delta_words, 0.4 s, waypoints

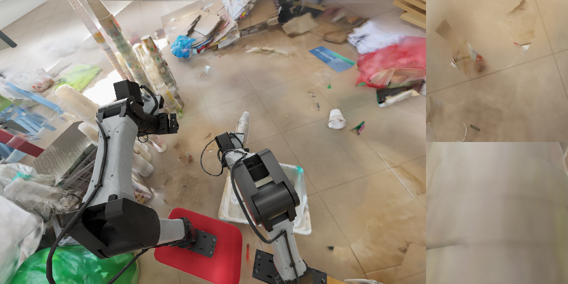R -6 744 357, 15 85 51, 98 -4 -22, 66. L -268 483 361, 1 89 46, 100 -1 -1, 98. Camera 948, -15 86 50, 99 17 0

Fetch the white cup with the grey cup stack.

R right 50 up 42 near 10 tipaway 5 cw 2 tipleft 1 close 40 L right 0 open 1
